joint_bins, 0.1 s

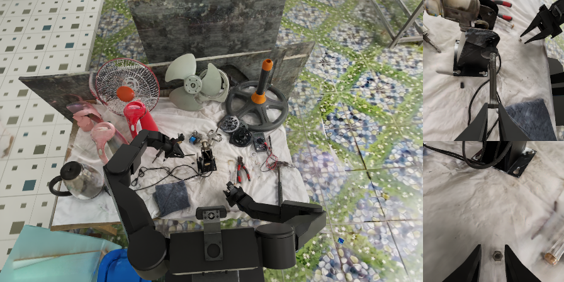R joints -26 41 83 -102 -47 -30 12, 350 -91 25, 63 49 -61, 61 -79 0, 25. L joints 75 -27 -103 43 86 -71 -34, 504 136 175, -20 -65 -73, -94 -7 32, 11. Camera -92 1 1385, 49 -2 -87, -6 -100 -1

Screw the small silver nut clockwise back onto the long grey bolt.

128 128 128 129 127 129 127 68 128 128 128 128 128 128 128 0
